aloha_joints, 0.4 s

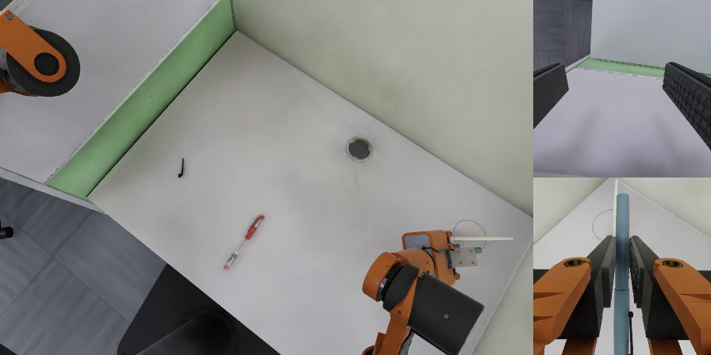R joints 121 -93 -108 -102 -34 112 57, 464 -344 191, 41 -51 -75, -83 -55 -8, 11. L joints -152 -108 63 -117 84 146 -10, 338 478 400, -1 2 -100, 100 1 -1, 72. Camera 278 -67 807, 23 13 -96, 48 -88 0
[-2.648, -1.890, 1.095, -2.047, 1.468, 2.548, -0.167, 0.99, 2.117, -1.626, -1.878, -1.779, -0.600, 1.961, 0.989, 0.15]

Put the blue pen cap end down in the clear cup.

[-2.648, -1.890, 1.095, -2.047, 1.468, 2.548, -0.167, 0.99, 2.120, -1.620, -1.949, -1.747, -0.609, 1.920, 0.961, 0.00]
